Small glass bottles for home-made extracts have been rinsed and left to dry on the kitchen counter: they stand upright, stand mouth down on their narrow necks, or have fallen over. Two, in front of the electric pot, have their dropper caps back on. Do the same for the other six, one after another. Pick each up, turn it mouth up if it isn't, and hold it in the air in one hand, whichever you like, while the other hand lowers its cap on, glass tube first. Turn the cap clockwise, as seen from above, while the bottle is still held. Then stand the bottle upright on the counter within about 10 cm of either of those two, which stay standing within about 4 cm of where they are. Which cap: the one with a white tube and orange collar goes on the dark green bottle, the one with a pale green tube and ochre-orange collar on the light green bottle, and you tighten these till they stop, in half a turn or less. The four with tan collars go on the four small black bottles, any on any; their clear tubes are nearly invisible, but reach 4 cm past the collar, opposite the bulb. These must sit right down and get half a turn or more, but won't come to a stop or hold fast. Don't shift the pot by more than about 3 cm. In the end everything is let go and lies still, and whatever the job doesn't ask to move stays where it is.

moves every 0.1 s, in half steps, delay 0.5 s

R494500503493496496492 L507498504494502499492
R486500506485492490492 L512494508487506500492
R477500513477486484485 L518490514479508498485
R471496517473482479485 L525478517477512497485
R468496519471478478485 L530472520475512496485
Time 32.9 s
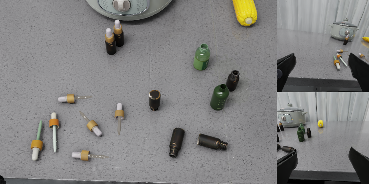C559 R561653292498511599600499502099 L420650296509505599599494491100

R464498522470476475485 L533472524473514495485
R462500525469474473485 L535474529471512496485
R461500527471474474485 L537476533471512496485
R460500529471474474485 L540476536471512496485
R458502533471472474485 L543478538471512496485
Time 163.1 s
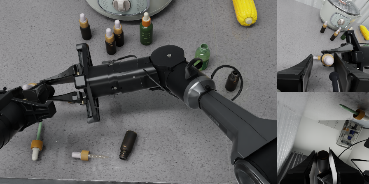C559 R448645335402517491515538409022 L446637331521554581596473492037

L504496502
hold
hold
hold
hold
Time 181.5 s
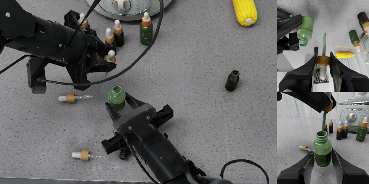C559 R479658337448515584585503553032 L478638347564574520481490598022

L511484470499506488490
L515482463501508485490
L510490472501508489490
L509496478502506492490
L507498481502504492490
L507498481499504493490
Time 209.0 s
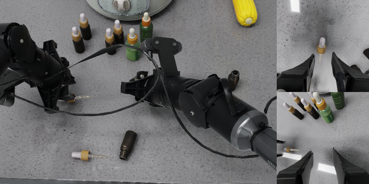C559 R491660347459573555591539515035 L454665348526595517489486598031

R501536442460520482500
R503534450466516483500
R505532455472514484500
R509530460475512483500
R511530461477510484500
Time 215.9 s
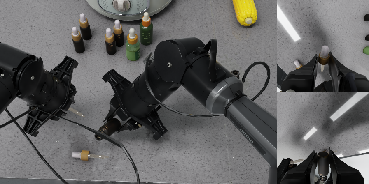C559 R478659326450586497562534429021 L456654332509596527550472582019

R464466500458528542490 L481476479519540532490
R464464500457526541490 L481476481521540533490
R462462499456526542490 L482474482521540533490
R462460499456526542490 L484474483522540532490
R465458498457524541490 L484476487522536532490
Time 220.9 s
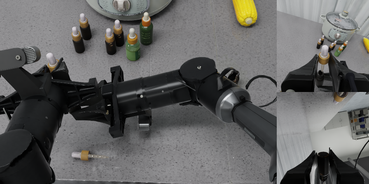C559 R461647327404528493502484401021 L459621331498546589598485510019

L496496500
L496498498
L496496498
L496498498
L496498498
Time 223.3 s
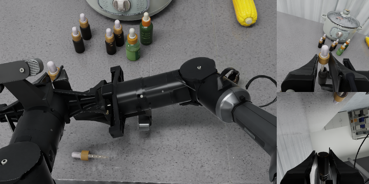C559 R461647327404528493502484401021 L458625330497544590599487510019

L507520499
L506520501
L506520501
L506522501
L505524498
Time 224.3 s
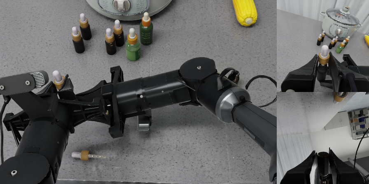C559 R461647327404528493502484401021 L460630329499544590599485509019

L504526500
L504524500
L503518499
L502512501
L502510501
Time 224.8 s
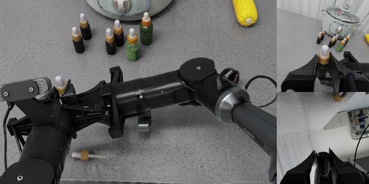C559 R461647327404528493502484401021 L460633329499544590599485508019

L502510501
L502510501
L502510501
L500508500
L500506500
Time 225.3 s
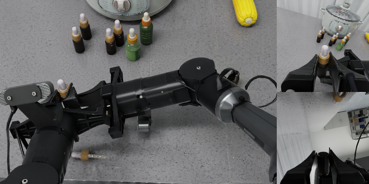C559 R461648327404528493502484401021 L460635328499544590599485508019

L500506500
L500500500
hold
R498496499
R498496499
L500500500501500498518
L500500500500500500518
L500500500500500500512
L497496501
L497496501
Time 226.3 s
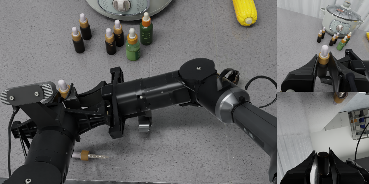C559 R461648327404528494502484401021 L460636329498544590599487509019

L497494501
R503504504503500499490 L498496499496494491516
R505506503507500499490 L501498498489490486516
R505510503514498498490 L502498496482484477508
R508514502521498499490 L499502497478480473500
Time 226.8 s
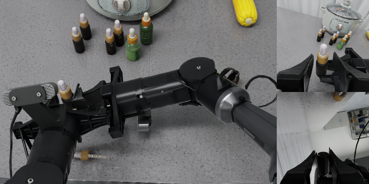C559 R461647327404527493503484401021 L461637329498544590599487508035

R512516504523498498490 L497506496474478473500
R513520505521498498490 L498508495472478472500
R514520507521500498490 L501508494472478472500
R516520508521500498490 L504510493472478472500
R517522511522500496490 L505510494470478471500
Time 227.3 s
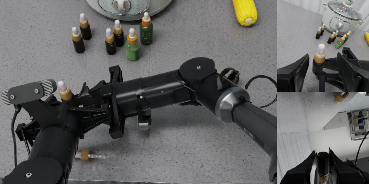C559 R461647326404527493504488401021 L463636328499550587597478514051

R517520511522500496490 L506512492471480469500
R518522509522500496490 L508512493469480468500
R516522508522500496490 L511512492470482467500
R516522508522500496490 L515512492470482467500
R516522508522500496490 L515512492470482467500
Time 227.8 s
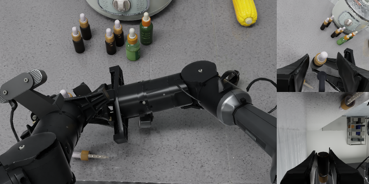C559 R462649326404528493508503400021 L463637327497566575586464535051

R518522509522500496490 L518512491470482467500
R518522509522500496490 L518512491471482465500
R517522506520500497490 L520510492471482465500
R517520506520498497490 L520510492473482466500
R514520507518498496490 L522508493475486469500
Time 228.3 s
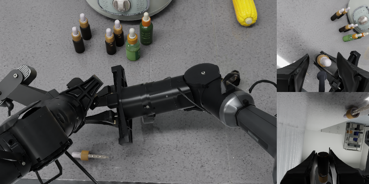C559 R464651327405529495510518402021 L463639325500580560571458557051

R514518507515500497490 L522506493479488471500
R513518505509500496490 L521500495487492477500
R512516504506502497490 L519496498493496483500
R511514505 L516492499498500486500
R511514505 L516492499499500488500
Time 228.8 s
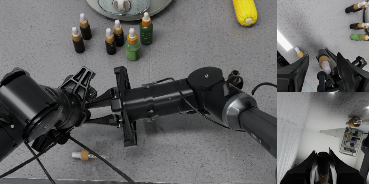C559 R465652327405530497513531406021 L464643324508590543553460575051

R509514505 L516492499499500488500
R507510504 L516492499499500488500
R505508503 L515492501501500489500
R502504501 L511494501502500492500
L507494504503500495500
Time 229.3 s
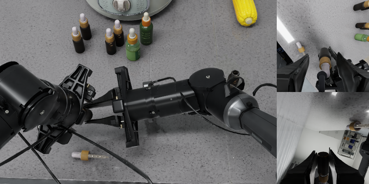C559 R466653327405531498513536408021 L464644323511592537547463580051

L504494502
L502496501
hold
hold
hold
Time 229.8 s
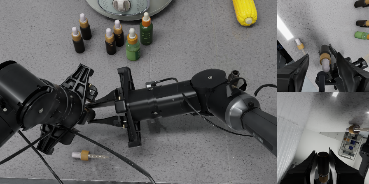C559 R467654328405532499513536408021 L466644323515592536545462580051

hold
hold
hold
hold
L497500501500500500492
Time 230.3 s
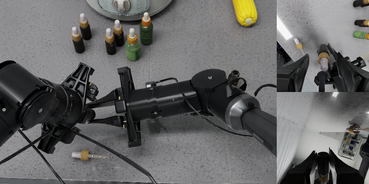C559 R467654328405532500513536408021 L466643323516592536545461580051

L496500503500500500492
L497500501500500500485
L497500501500500500485
L500500500500500500485
L500500500500502500485
L500502500500502500485
L500500500500500500487
L500500500500500500488
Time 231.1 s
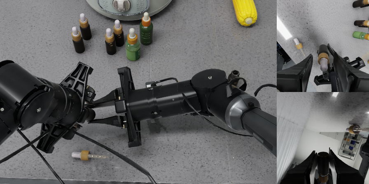C559 R467654328405532500513536408021 L466643323516592537545460580035

L498502499500500500492
L498502499499500502492
L499504502499500502492
L501508503
L501508503508542520490
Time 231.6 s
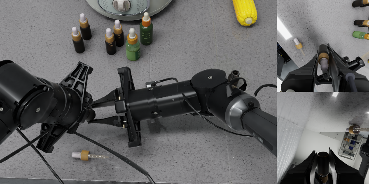C559 R467654328405532500513536408021 L466643323516592537545460580019

L501508503515584537490
L501506503522616549490
L501506503523626555490
L501506503523628555490
L501506503523628555490
L503506504523630555490
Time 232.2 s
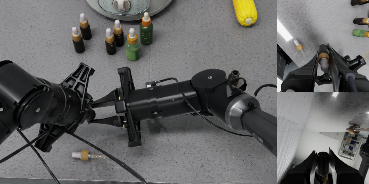C559 R467655328405532500513536408021 L466643323516592537556461573019

L503506504523630555490
L503506504523630555490
L503504504523630557490
L504504502523628557490
L504504502523628557490
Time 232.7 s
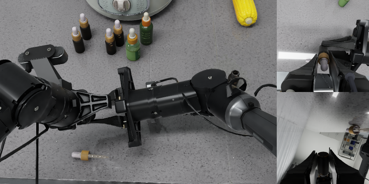C559 R467655328405532500513537408021 L466643323516592536599485495019

L504504502523628557490
L501504503523630557490
L502504501523630557490
L504504502523630557490
L502504501523630557490
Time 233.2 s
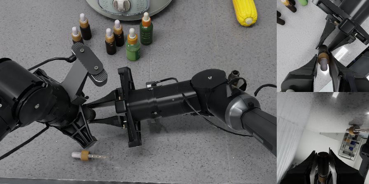C559 R467655328405532500513537408021 L465644323516592536553523418019

L503504499524630558490
L503504499516588540490
L503504499507546522490
L503506499502514510490
L502506501500504504490
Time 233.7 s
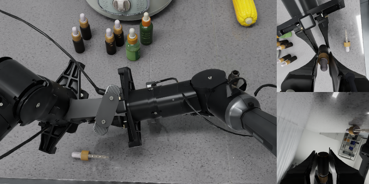C559 R467655328405532500513536408021 L465644323516592536458539418019

L502504501
L502506501
L502504501
L500504500
L500504500
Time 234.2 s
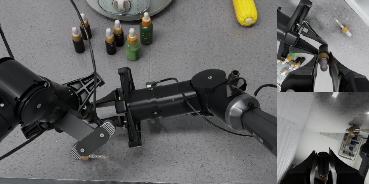C559 R467655328405532500513536408021 L465643323516592536419533451019

L500504500
hold
hold
hold
L501502498499500502524
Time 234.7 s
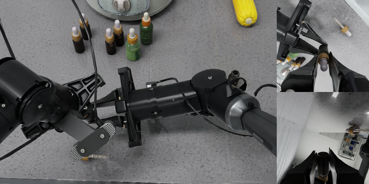C559 R467655328405532500513536408021 L465644323516592536419533452019

L501502498499500502524
L500500500500500500516
L498494499
R503500504 L499494497
R503502504 L499494497
L498494499
R501504503 L498494499493462483500
L498496499485424468500
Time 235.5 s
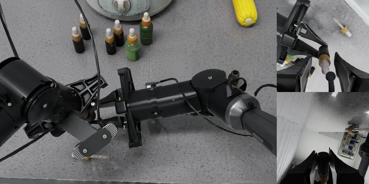C559 R467655328405532499513536408021 L465645324514592535418531452041

L498498499480396456500
L500498500478386451500
L500496500478384451500
L503496499479384449500
L502496501479384449500
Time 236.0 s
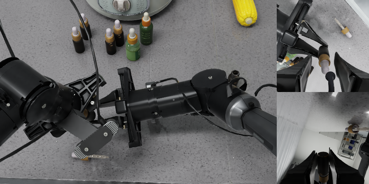C559 R467654328405531499513536408021 L465645323514592536425534443041

L502496501479384449500
L505496503484428452500
L507496504491472457500
L511496505501504458500
L513496505509514457500
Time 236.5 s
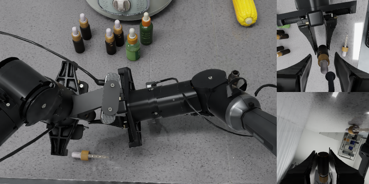C559 R467655328405532499513537408021 L465645323514593535499536407041

L514494507515516454500
L515492510519514454500
L516490513526508455495
L518488514527504456495
L515488514529500461500
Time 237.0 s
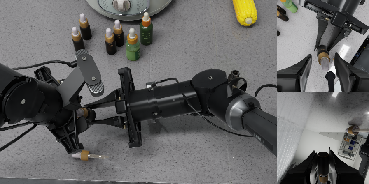C559 R467655328405532499513537408021 L465645322527591533541520411041

L511488517529496465500
L507486517522494475500
L505486516513494484500
L504488513505494489500
L503490511502494492500
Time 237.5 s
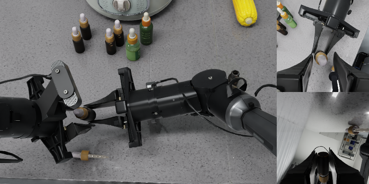C559 R467655328405532499513537408021 L466646321553575539539520410037

L504492509499494493500
L504492509499494493500
L503494508499496493500
L503496506498496495500
L503498504
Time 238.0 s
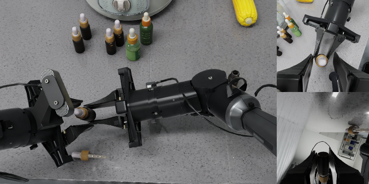C559 R467655328405532499513537408021 L467646322560565547541526412037

hold
hold
hold
L502508505500502500500
L503514506
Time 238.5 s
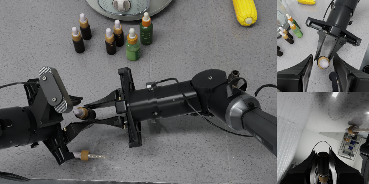C559 R467655328405532499513537408021 L467645323560563549544525414037

L505516507503502499500
L503516506
L504516502
L503514499
L501512498502502501492
L500510496499502502492
